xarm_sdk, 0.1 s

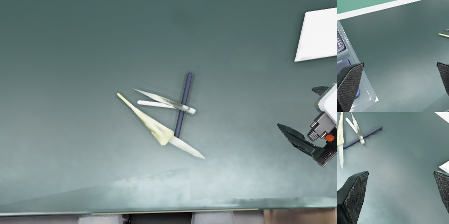R 228 -214 154, 50 48 -72, 70 -72 1, 72. L 164 280 180, 75 -30 -59, -36 -93 1, 82. Camera 150 -5 707, 14 -3 -99, -1 -100 3
right.set_servo_cartesian([227.9, -214.4, 154.4, 179.2, -43.8, 44.7])
right.set_gripper_position(739)
left.set_servo_cartesian([164.4, 280.2, 179.8, 178.6, -54.1, -19.9])
left.set_gripper_position(850)

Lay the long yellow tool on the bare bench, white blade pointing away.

right.set_servo_cartesian([225.6, -179.7, 140.1, 179.8, -39.8, 55.8])
right.set_gripper_position(675)
